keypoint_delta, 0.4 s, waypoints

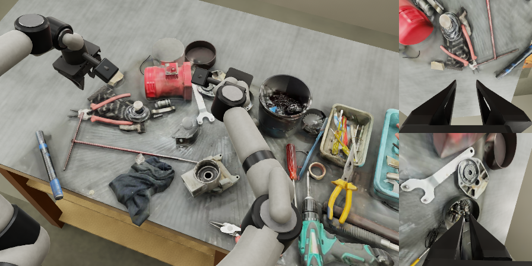R 89 885 651, 4 87 49, 37 -47 80, 11. L -290 811 642, 0 100 -1, -51 -1 -86, 41. Camera 947, 0 86 51, 100 0 0

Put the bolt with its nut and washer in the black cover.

R501515506515492514505501497 L500500500497500496502500504
